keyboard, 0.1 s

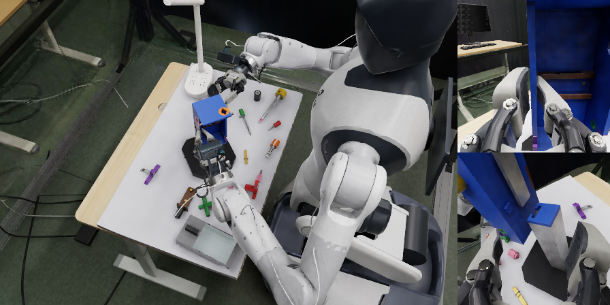R -33 996 847, -60 13 -79, -74 29 61, 70. L -85 976 705, -39 -34 86, 91 0 41, 6. Camera 1244, 0 84 54, 100 0 0

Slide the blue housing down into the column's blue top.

R> x1 L> a1 f1 w2 x6
